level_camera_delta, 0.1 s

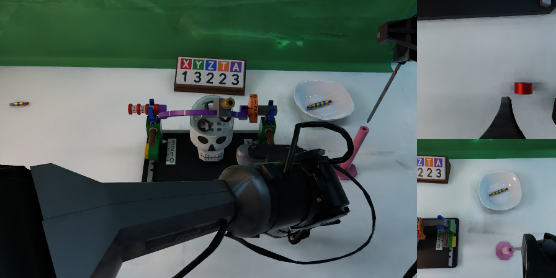R 275 263 400, -1 76 65, 100 0 0, 12. L 105 483 262, 1 94 35, 100 0 -3, 38. Camera 537, 2 75 67, 100 -3 0

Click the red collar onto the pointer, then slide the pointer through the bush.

R500500500500500500488 L499517507500500500501
